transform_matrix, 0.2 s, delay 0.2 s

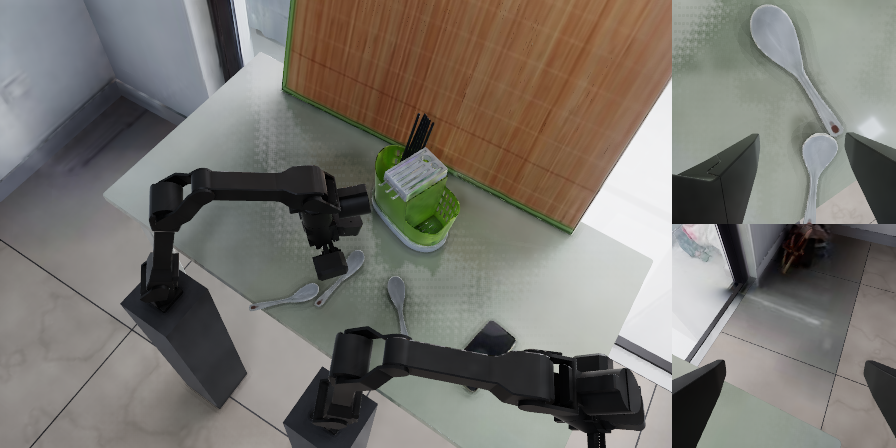R 188 -649 251, 30 -68 -67, -92 -40 0, 86. L 243 -48 119, 3 -10 -99, -64 -76 6, 51. Camera -211 -385 1183, 43 29 -86, 56 -83 0
right matrix: 0.268 -0.915 0.301 0.188 -0.616 -0.402 -0.677 -0.649 0.741 -0.004 -0.672 0.251; gripper: 0.086
left matrix: 0.767 -0.641 0.025 0.243 -0.637 -0.765 -0.099 -0.048 0.083 0.060 -0.995 0.119; gripper: 0.051

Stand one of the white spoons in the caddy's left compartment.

right matrix: 0.267 -0.916 0.301 0.188 -0.616 -0.402 -0.678 -0.648 0.741 -0.004 -0.671 0.251
left matrix: 0.720 -0.681 -0.133 0.185 -0.670 -0.732 0.123 -0.046 -0.181 0.000 -0.984 0.064
